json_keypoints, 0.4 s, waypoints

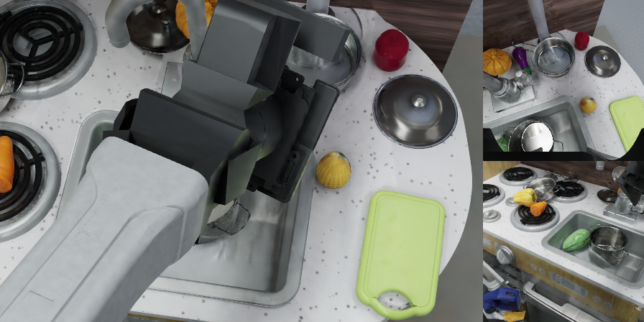R 381 -118 125, 58 -21 -78, -34 -94 -1, 52. Camera 64 -148 770, 43 6 -90, 14 -99 0
{"arm": {"points": [311.0, -92.9, 219.0, 393.5, -84.3, 125.2, 368.7, -151.9, 124.8]}}

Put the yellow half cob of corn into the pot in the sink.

{"arm": {"points": [356.6, -141.7, 167.5, 434.0, -147.5, 69.1, 395.9, -208.5, 69.1]}}
